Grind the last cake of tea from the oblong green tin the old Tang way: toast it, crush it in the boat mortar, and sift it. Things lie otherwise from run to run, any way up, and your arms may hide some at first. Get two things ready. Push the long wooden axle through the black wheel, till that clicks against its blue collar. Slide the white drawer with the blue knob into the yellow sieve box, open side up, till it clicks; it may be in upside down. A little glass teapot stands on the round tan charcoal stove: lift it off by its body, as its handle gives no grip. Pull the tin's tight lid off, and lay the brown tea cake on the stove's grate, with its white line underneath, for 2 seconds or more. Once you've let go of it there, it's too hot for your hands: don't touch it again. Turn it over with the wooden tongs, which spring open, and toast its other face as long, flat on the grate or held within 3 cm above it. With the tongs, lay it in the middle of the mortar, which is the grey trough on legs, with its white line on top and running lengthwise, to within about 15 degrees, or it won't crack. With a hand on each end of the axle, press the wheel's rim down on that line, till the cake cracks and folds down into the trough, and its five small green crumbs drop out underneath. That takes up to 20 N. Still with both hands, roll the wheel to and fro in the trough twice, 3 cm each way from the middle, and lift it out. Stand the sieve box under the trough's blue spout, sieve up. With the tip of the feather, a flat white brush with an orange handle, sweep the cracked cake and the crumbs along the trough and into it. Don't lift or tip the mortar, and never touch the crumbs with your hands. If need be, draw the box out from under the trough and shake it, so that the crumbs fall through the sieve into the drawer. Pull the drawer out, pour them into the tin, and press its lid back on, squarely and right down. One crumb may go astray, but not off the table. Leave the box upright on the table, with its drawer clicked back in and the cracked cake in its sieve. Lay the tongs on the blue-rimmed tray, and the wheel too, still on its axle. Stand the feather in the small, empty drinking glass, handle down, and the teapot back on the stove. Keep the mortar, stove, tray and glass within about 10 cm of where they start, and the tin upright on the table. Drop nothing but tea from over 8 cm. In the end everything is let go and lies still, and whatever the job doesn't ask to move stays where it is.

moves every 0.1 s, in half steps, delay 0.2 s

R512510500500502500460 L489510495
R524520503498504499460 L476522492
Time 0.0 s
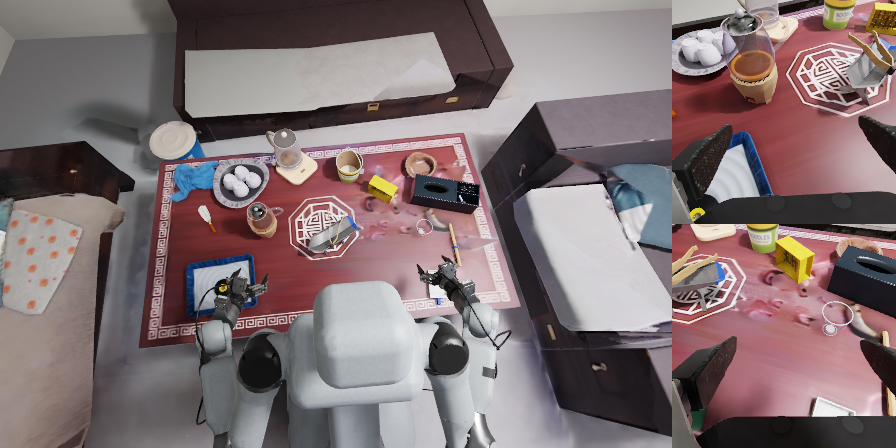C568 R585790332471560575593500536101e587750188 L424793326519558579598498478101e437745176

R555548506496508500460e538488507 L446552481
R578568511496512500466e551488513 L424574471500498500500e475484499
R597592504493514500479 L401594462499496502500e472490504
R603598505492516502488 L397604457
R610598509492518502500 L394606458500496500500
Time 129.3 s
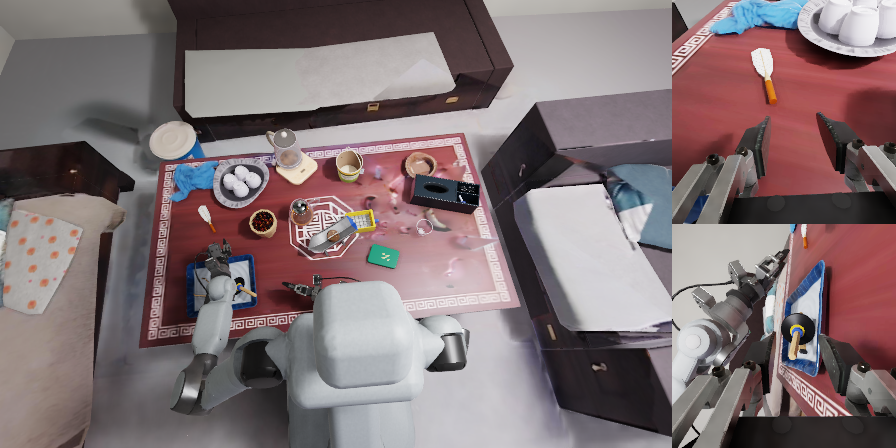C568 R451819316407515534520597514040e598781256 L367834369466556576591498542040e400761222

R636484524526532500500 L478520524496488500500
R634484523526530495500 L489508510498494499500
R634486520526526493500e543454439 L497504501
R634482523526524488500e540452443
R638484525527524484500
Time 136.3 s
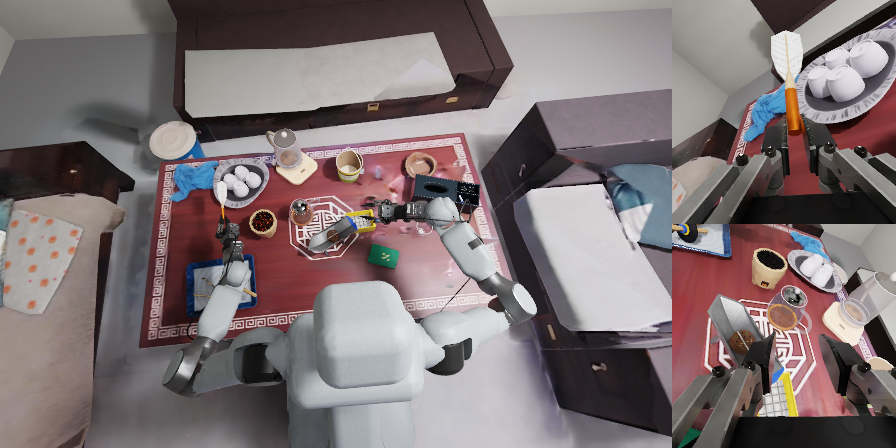C568 R524779376419554523503464593040e632748282 L380803388462527589580558516012e392756233

R498500496 L598416495502538553490
R495500497 L610442493500538552490
R495500497 L617456493502538553490
R498500496 L626478494500538552490e490486515
R498500496 L632490495500538552490e497500517
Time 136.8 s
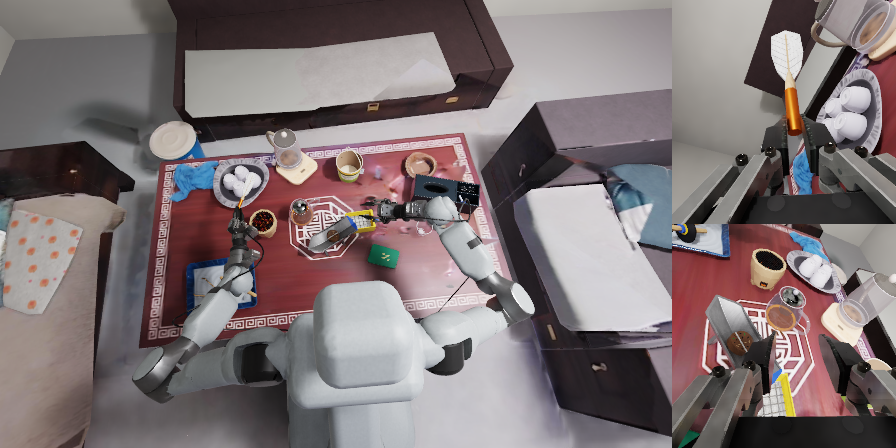C568 R523779376419554524503464593040e631749283 L406782387485512598544590496012e381740234

R498500496 L635496495502536550490
R498500496 L637498496503536552490
R498500496 L637496496502538553490
R498500496 L636494498503538552490
L636490498503538552490e507520535
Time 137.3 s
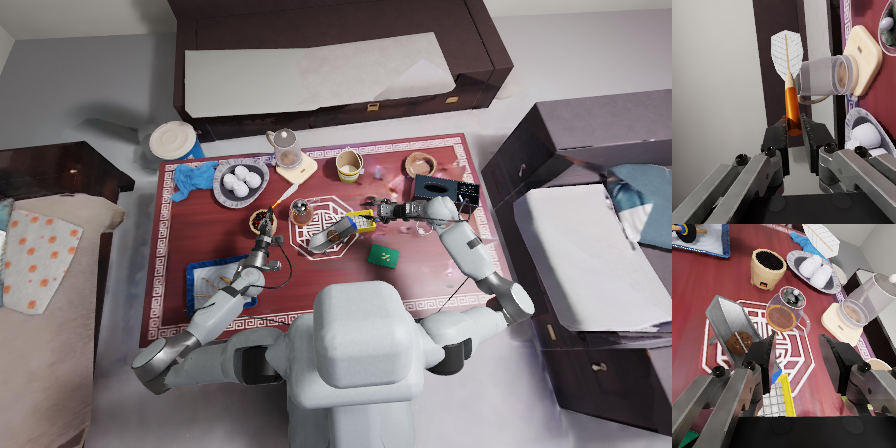C568 R523779376419554524503464593040e631749283 L441781386514511598492599490012e380739240

L637494496503538552490e513528539
L637490496504538550490
L637490496503538552490
L639486497503538552490
L639484497504538550490
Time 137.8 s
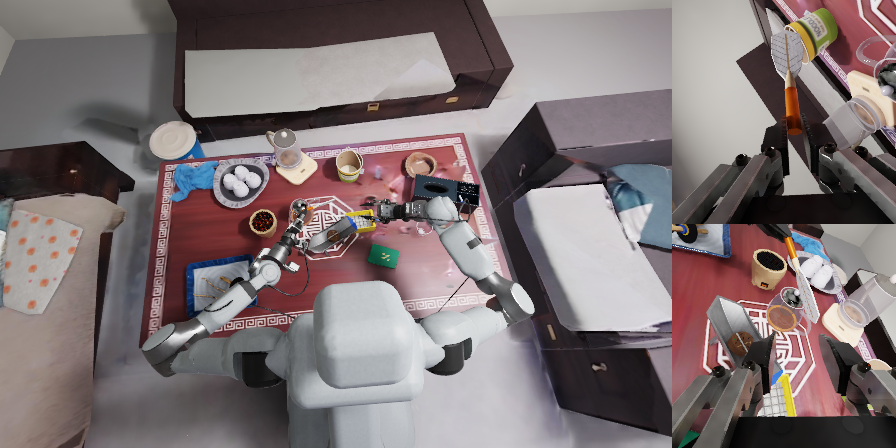C568 R523779376419554523503464593040e631749283 L475784384538524589444583502012e382744251

L619484499505532541490e541540575
L600486499503528533490e540536568
L565490498501518522490
L541488502503510514490
L519494500503506507490
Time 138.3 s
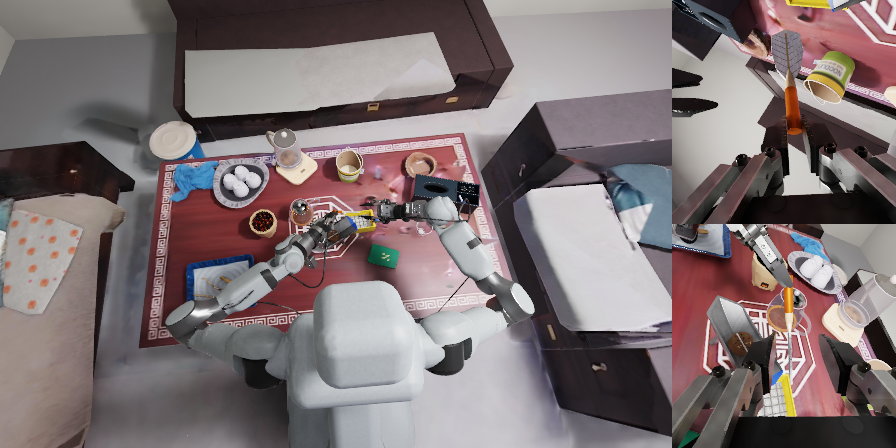C568 R523779376419554523503464593040e631749283 L504785382550540577420556522012e390752268

L510496499
hold
hold
hold
hold
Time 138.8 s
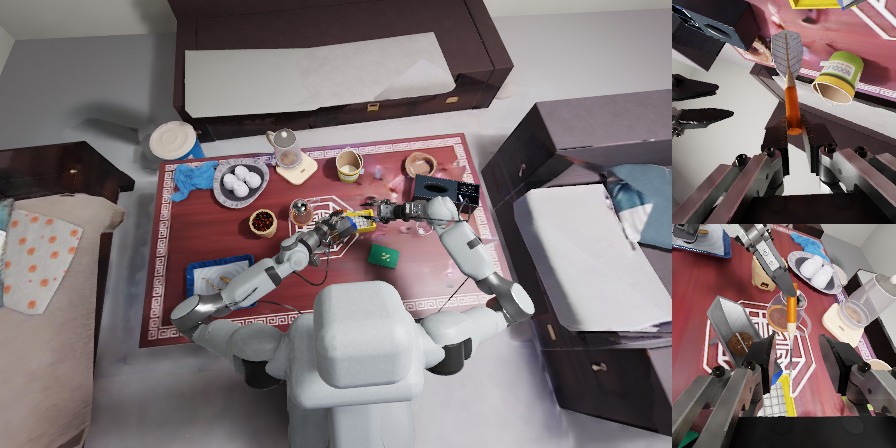C568 R523779376419554523503464593040e630749283 L508784382551541576419552526012e392753272

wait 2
R492506502
R482512503
R467526508503502499500
R458532514506504499500
R458532511
R467526512
R473520516
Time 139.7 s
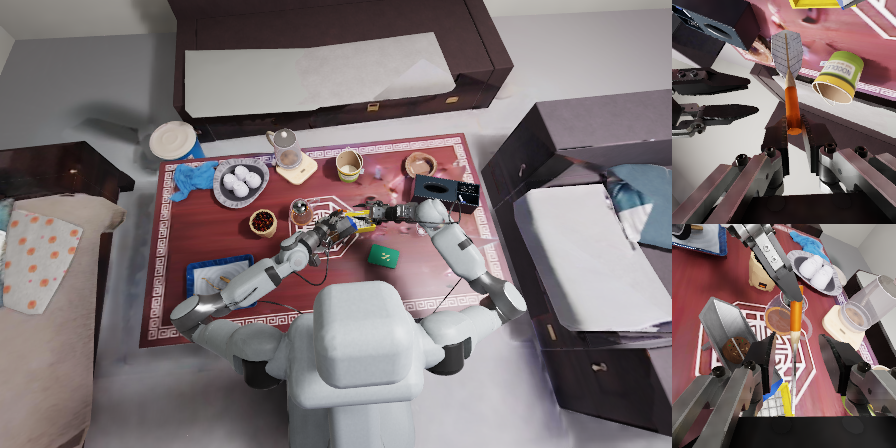C568 R517783377419554525503462593040e627753284 L507784382551541576419552526012e392753272

R472518518
R477516514
R483512513
R494506510500502500461
R500502507500502500461
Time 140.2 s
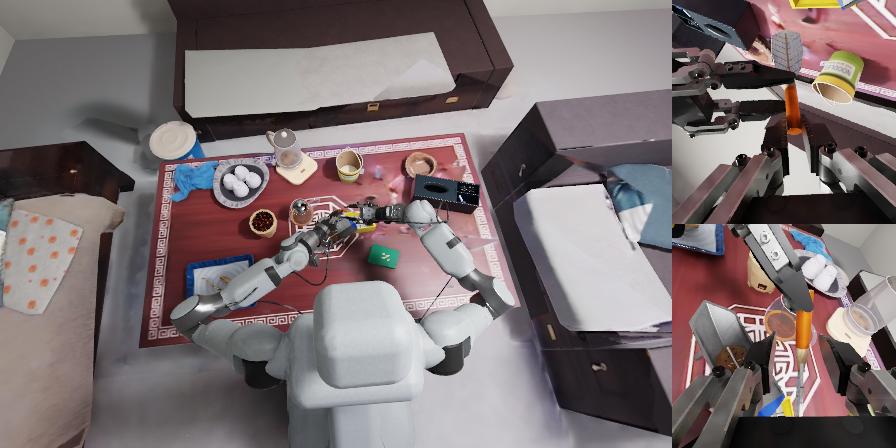C568 R508789379419553525503462593040e622757288 L507784382551541576419552526012e392753272

R503500507500502500471
R502500501500500500490
R502500501500500500490
R502500501500500500490
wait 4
L500498500500498500525
L500498500500498500525
L501500498500500500521
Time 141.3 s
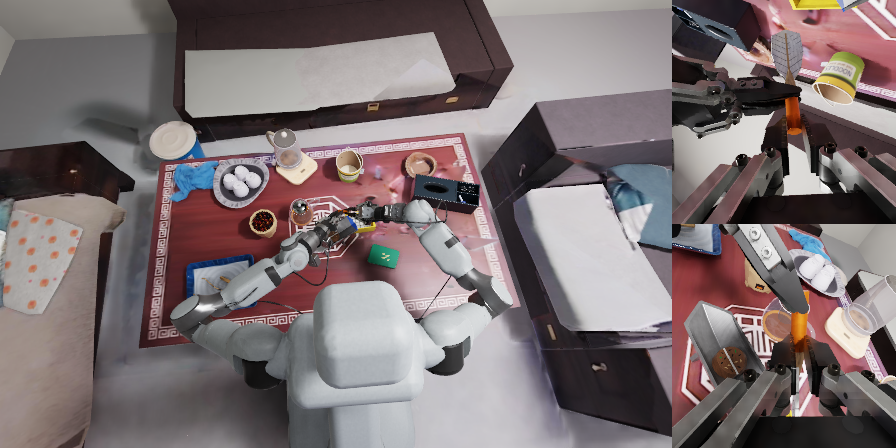C568 R508790380419553525504462593012e621758288 L508784382551541576419552526013e392753272

L506502494498502499507
L499496483
L492490471
L479480451
L468474438496500495500
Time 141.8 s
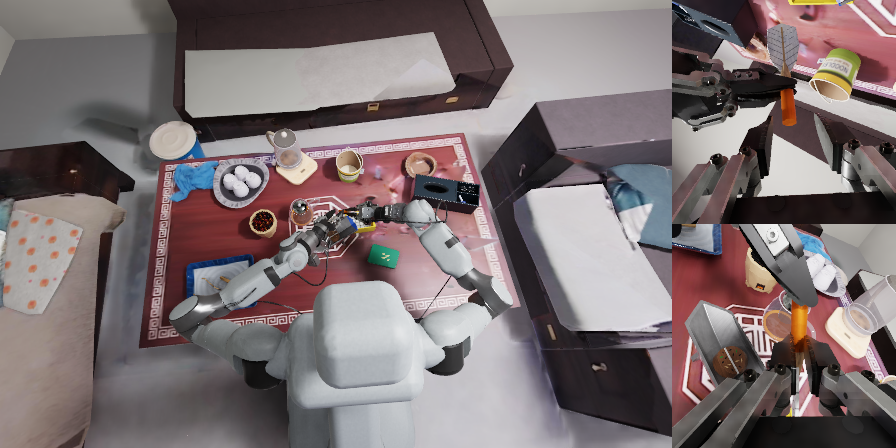C568 R508790379419553525504462593012e621758288 L506782382549541577418552525036e390751271

R480498487497512512490 L462480462483490482540
R460496473494524525490 L462490493472482469540
R457504459488532538490 L457494523467474463540
R469500467487538544490 L454502532463472461535
R481504474486540545490 L453502537463470458524
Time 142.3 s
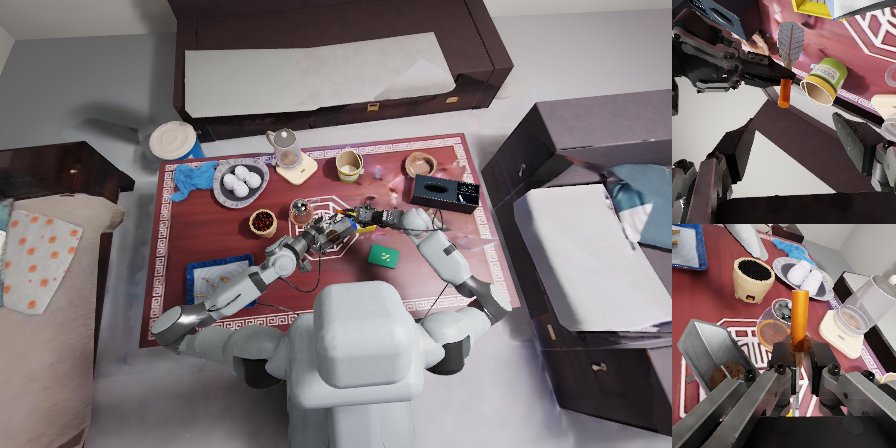C568 R505789379418547532516464592012e620761283 L497778375549543576424564512066e384745263

R480502476488540546490 L453502537463470458513e510520492
R480502478488542546490e432556387 L453502527464470456500e510520485
R480502478486542545490e416552389 L451500521465468454500
R478512475486540545490 L446504507465470454500
R475520472488540546490 L444502498468470454500
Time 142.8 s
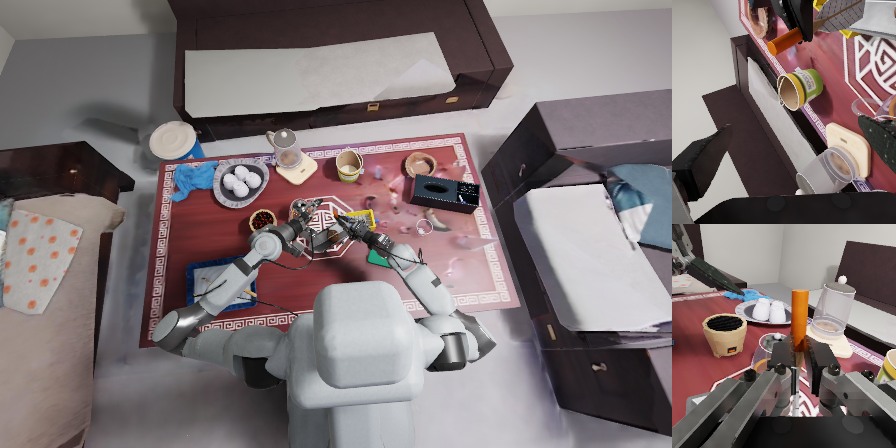C568 R497788374423516562561491578012e608775256 L484777384547551572461585466100e385747260

R470540469488534538490 L442504487469470455500
R465552466489526529490 L443504478470470453500
R479536480493514515490 L440506475469468452500
R490520489495504504490 L439508474470468453500
Re526496519 L435506471474470451500
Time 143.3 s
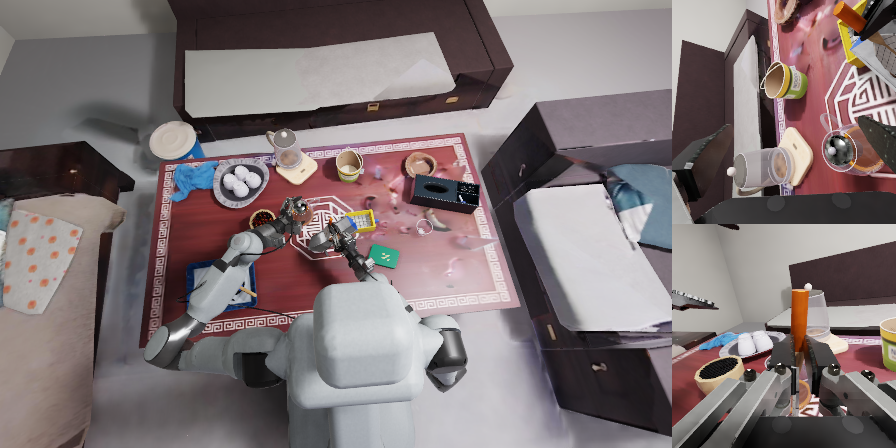C568 R491793369442500581580520557012e587783237 L470776382550551570510577437100e383745249

Re530496524 L429506470477470450500e507494417
R497496498 L421508467481468448500e518504407
R496494500 L420506466483466444500
R500496500 L413510462485466446500
L408506462489464446500
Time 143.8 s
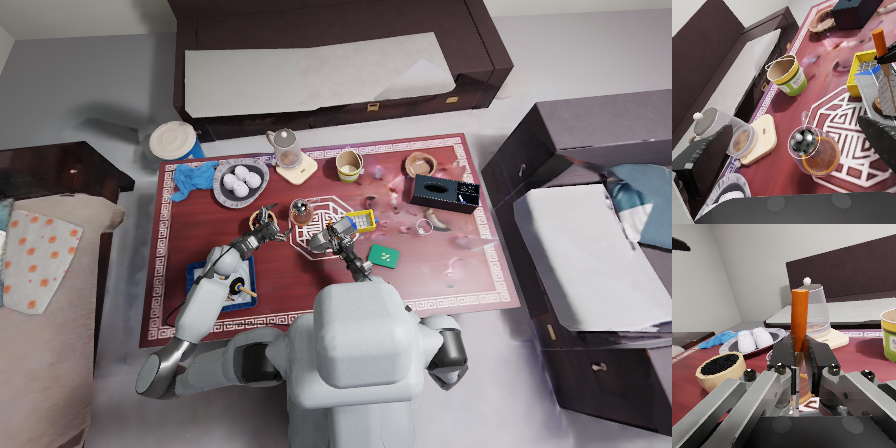C568 R490795368443500582580521556012e589783238 L453775376553542574558546432100e384743231

Re517498515 L409510457490466449500
Re518498516 L411514454490468449500
R497494501 L422532437493478465500
R497494501 L429552421497486482500
R499496502 L436568406497492493500
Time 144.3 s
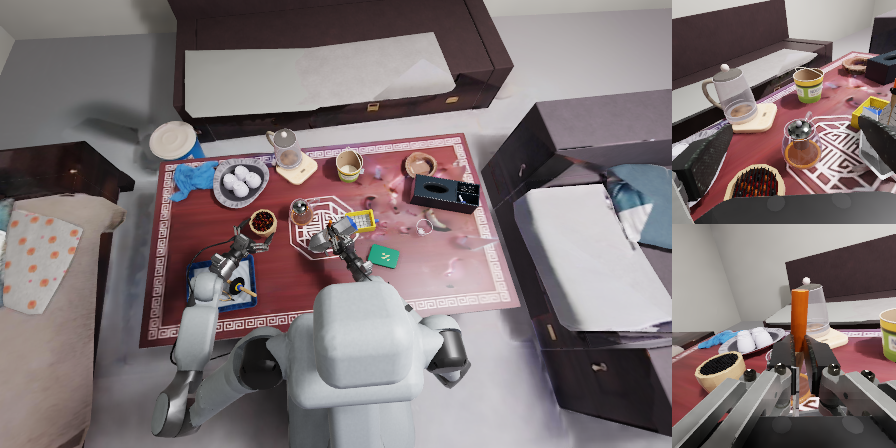C568 R490795368443501582581521556012e591782240 L432776366548527584586506449100e396748209

L438574400497496498500
L443572403
Re513498510 L445568411e539492456
Re513498513 L462550436e531498472
L472534459
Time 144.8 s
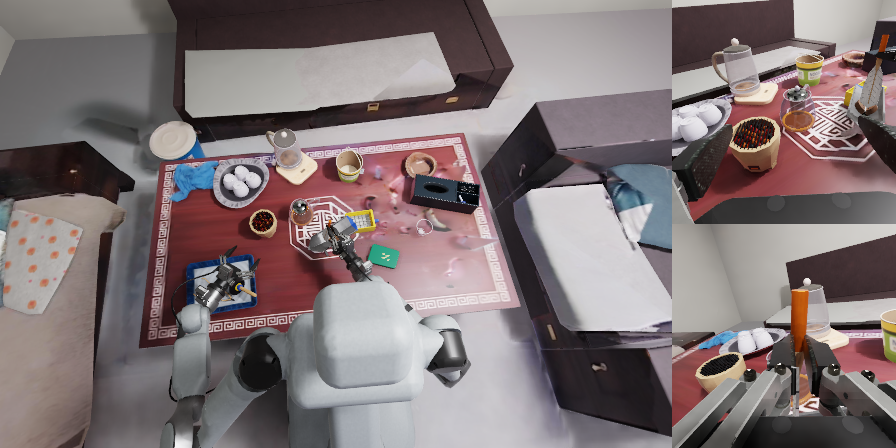C568 R490795368443500582581521556012e592782240 L418791343546525585588501452100e406745194

L488514481
L494508491
hold
hold
R500512500
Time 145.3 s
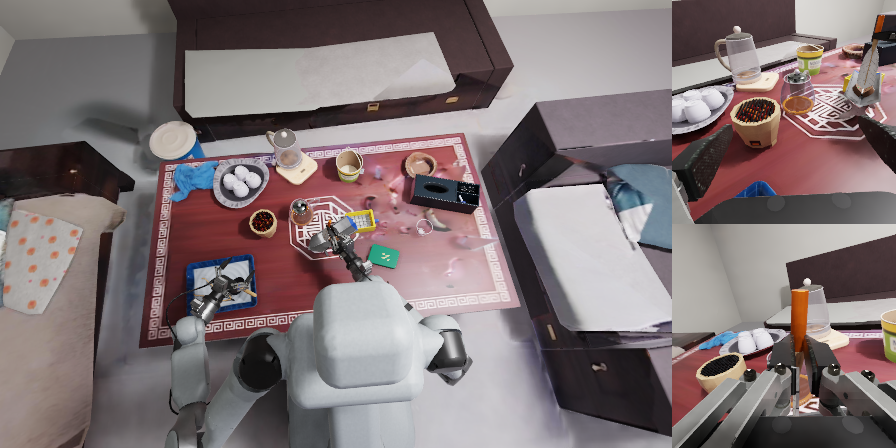C568 R490795368443500582580521556012e593782241 L413797336546526585588500453100e410745190

R500524500
R498540499
R498544499
R505538503
R511526509
R519514514
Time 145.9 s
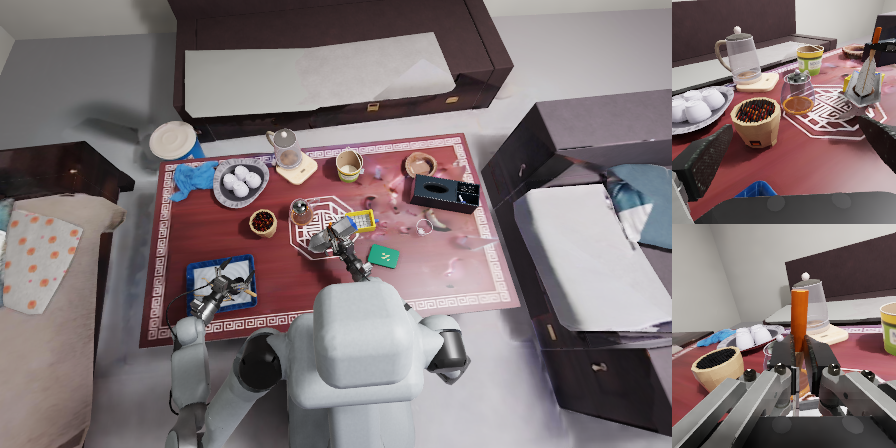C568 R491802368443500582580521556012e592782242 L413797336545526585588501453100e410745190

R524508518
R531504519
R532500520
R534500521
R533500523
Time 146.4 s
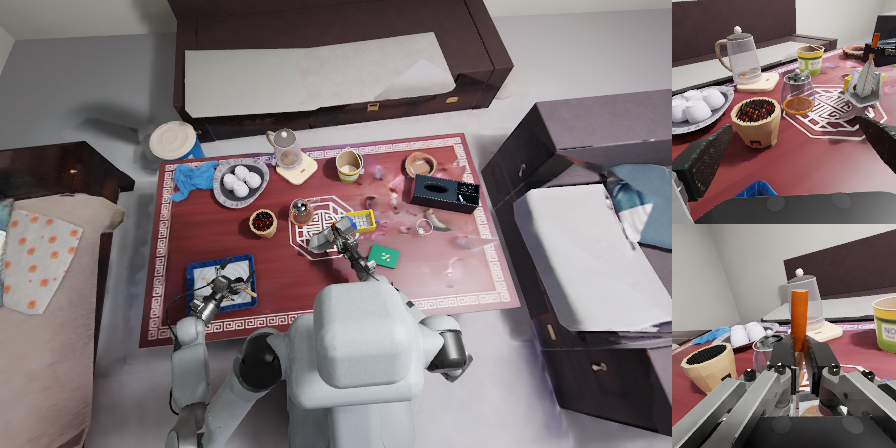C568 R496804372443500582580521556012e594782244 L413797336545526585588500453100e410745190

R533500523
R533500523
R533500523
R533500523
R534500521
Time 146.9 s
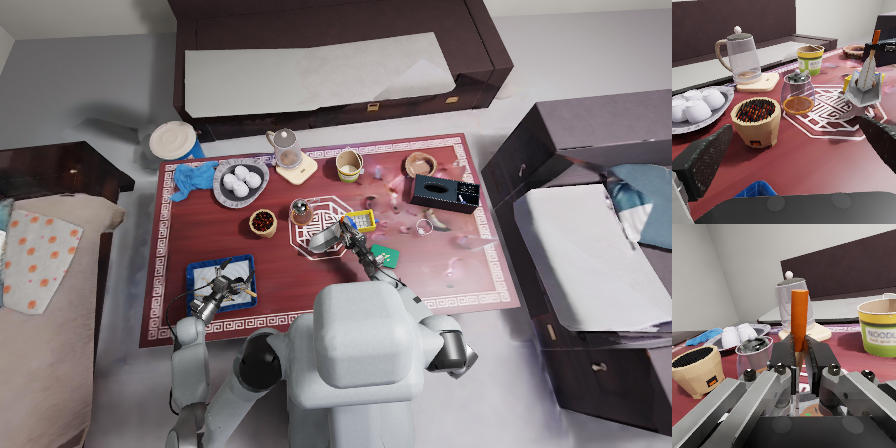C568 R503804377443500582580521556012e598781246 L413797336545526585588500453100e410745190

R532500520501500498490
R532498520
R529496521
R528496520
R526498519501500498490
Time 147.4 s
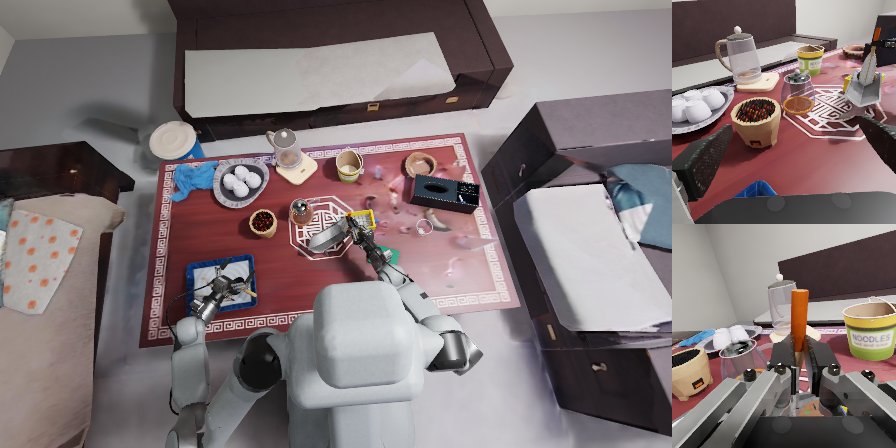C568 R511804382443500582580521556012e601779249 L413797336545526585588500453100e410745190

R524498515
R522496514
R520496513
R520496513
R520498513501500498490
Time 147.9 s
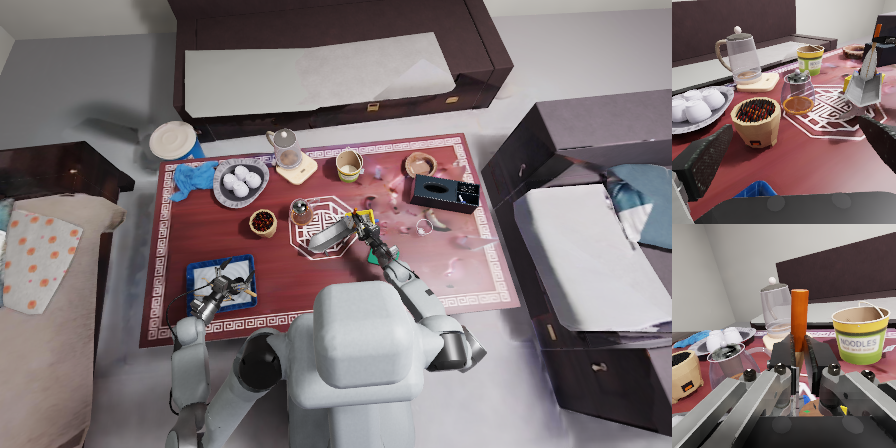C568 R517803386443500582580520556012e604778251 L413797336545526585588500453100e410745190

R519496514
R519496514
R522498514e500500500
R520498513e498500499
R522500514499500497490
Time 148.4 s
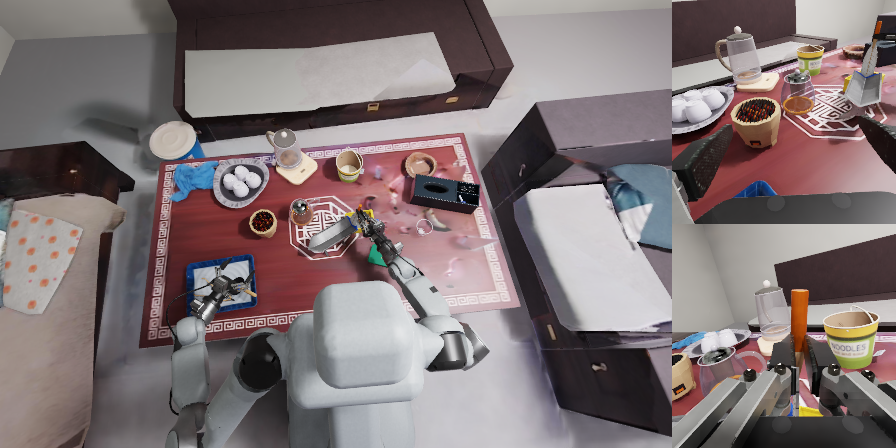C568 R521802389443499582580519556012e605777252 L413797336545526585588500453100e410745190

R519500512
R520496513
R515478510
R514462508
R508454505
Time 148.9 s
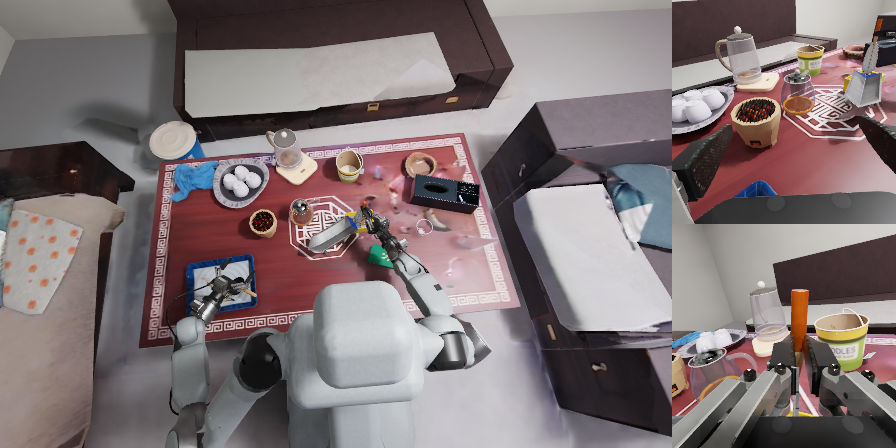C568 R526801392443501582581518556012e607777253 L413797336545526585588500453100e410745190

R505462503
R501482498e498502492
R501496498e494504491
R498504496
R499504497
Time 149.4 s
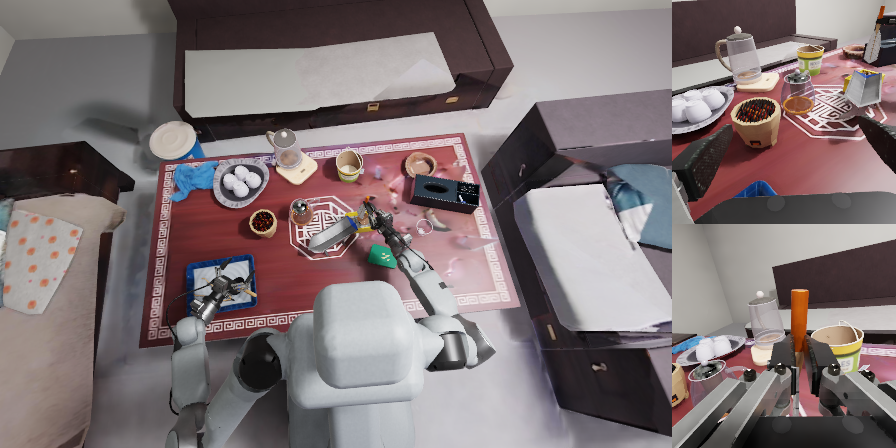C568 R528793393443500582581518556012e609775253 L413797336545526585588500453100e410745190

R499504497
R499504497
R499504497
hold
hold
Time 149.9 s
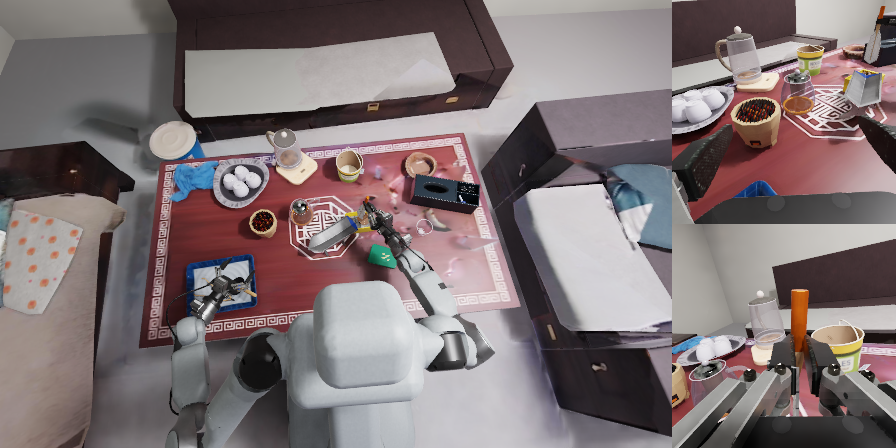C568 R528793393443500582581518556012e609776253 L413797336545526585588500453100e410745190

hold
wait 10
R505500492506500494490
R509500482513498487490
R522500464524496473490
R529500450534496460490
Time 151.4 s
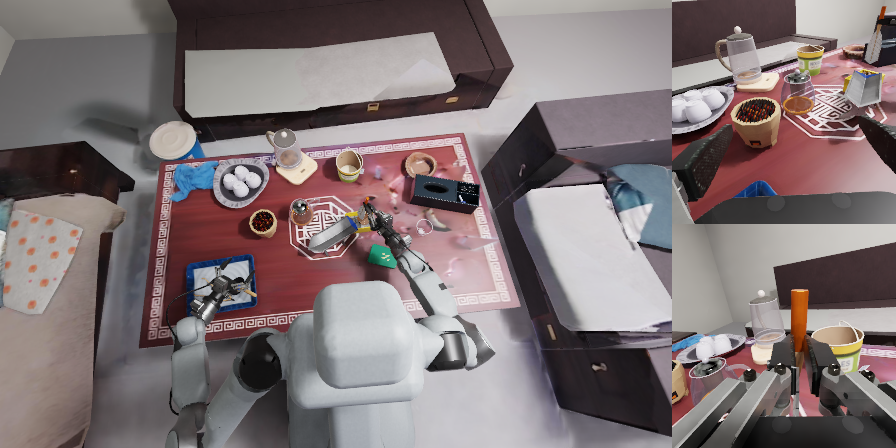C568 R528793392442499582581514557012e610775252 L413797336545526585588500453100e410745190

R536502438540496454490
R537500433541494453490
R540502436541494453490
R542500437541494453490e521472454
R549500448541494453490e517474458
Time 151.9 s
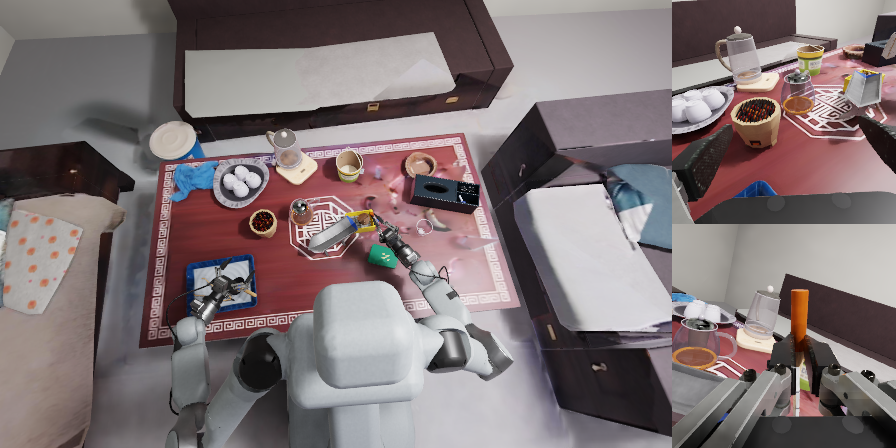C568 R535794378437495578574464557012e618767245 L413797336545526585588500453100e410745190

R558498461543496454490
R569498477544496452490
R574502483542496451490
R581500491542496451490e541458509
R581500494544496452490e549450516
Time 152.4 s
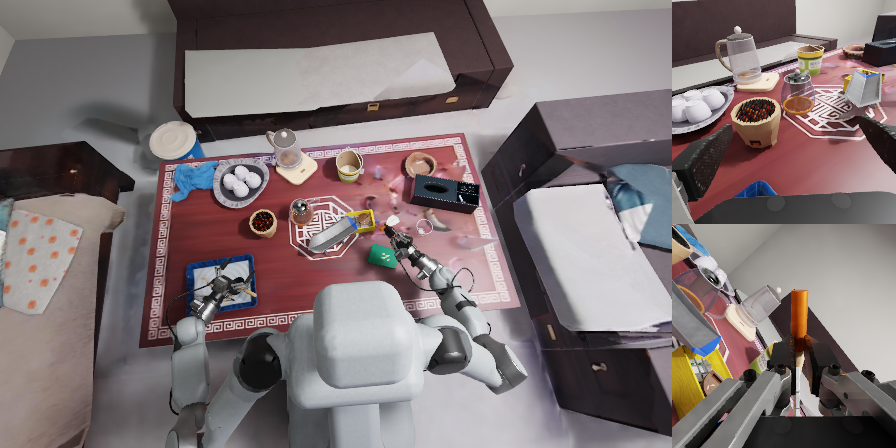C568 R548795367430495571543418537012e624761237 L413797336545526585588500453100e410745190

R578504492542494451490
R577506489541496453490
R582502493542496451490e545440519
R582500493542496451490e552428526
R576506491543494449490
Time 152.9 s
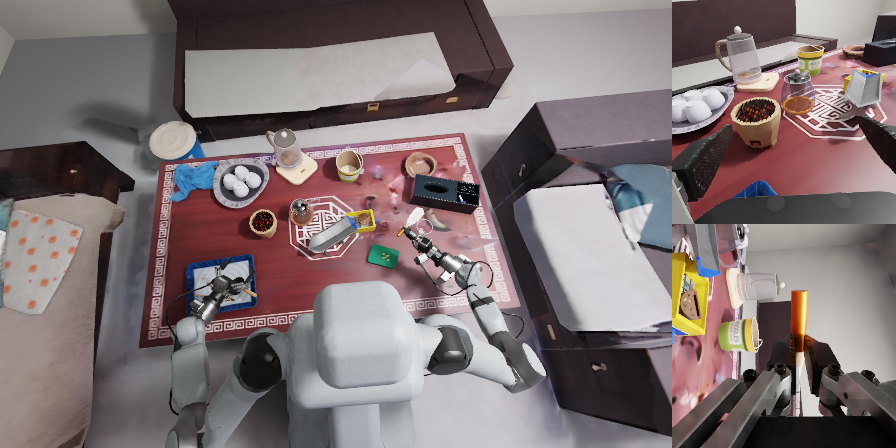C568 R568795365426499567501400500012e632751239 L413797336545526585588500453100e410745190

R571512492542494451490
R563522513542494451490
R551532532542494451490
R541538544544494452490
R538540549544496452490
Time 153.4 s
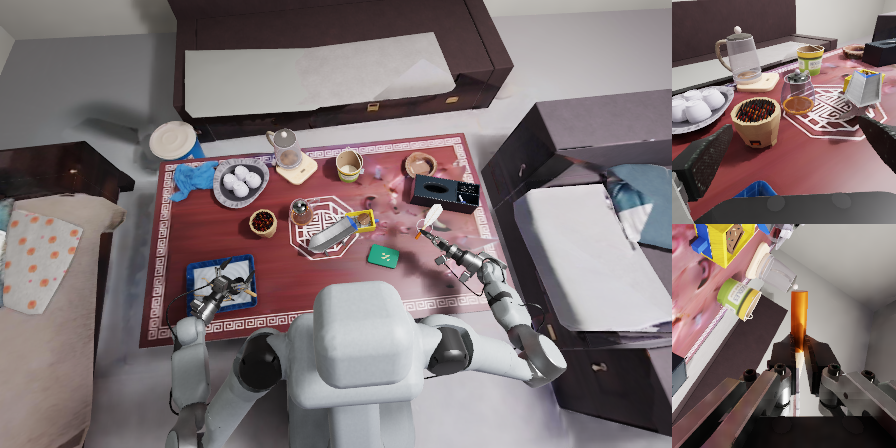C568 R586799366423508564459418461012e639742244 L413797336545526585588500453100e410745190

R535542553543496454490
R535542553543494454490
R537542554544494452490
R537544554544496452490
R528544541531498465490
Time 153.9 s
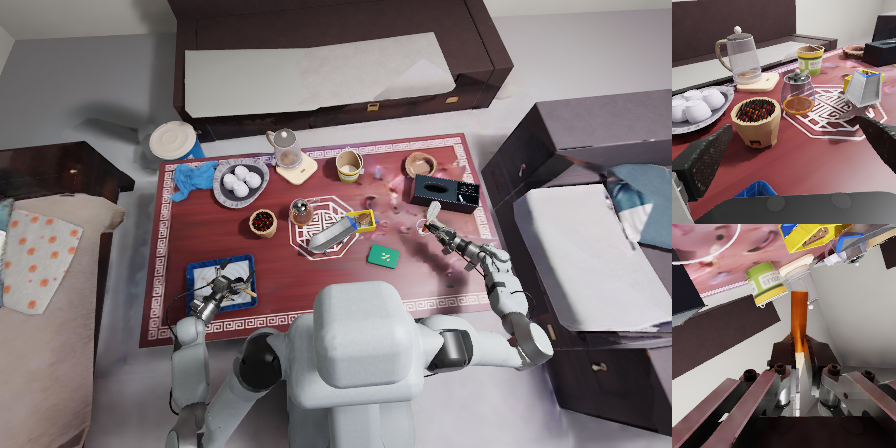C568 R595809378425516564435464433012e636748254 L413797336545526585588500453100e410745190

R520544529520498479490
R512546515509500489490
R506548506
R503548502
R501548503
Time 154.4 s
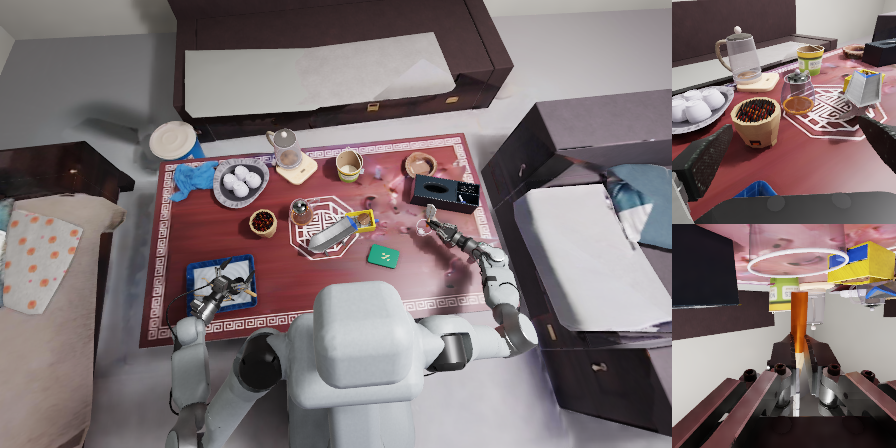C568 R600820385428520566432495427012e631755261 L413797336545526585588500453100e410745190

R502538504
R502530504
R503516502
R502504504
hold
